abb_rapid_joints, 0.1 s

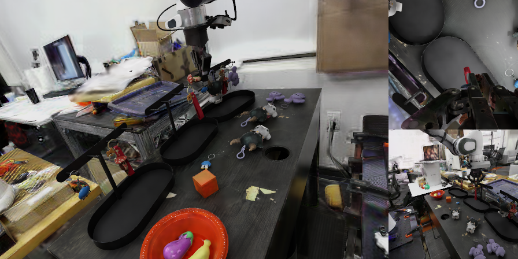R joints -26 27 17 -98 -9 126 -59, 659 -132 227, 3 0 -100, -79 62 -2, 12. Camera 243 539 449, 54 -70 -46, -84 -50 -22
MoveAbsJ [-25.7,26.8,16.5,-98.4,-8.8,126.1,-59.1], vmax, fine, tool0;
g_MoveTo 12.2;

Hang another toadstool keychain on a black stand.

MoveAbsJ [-24.3,31.5,16.1,-91.6,-9.8,122.2,-58.2], vmax, fine, tool0;
g_MoveTo 0.0;
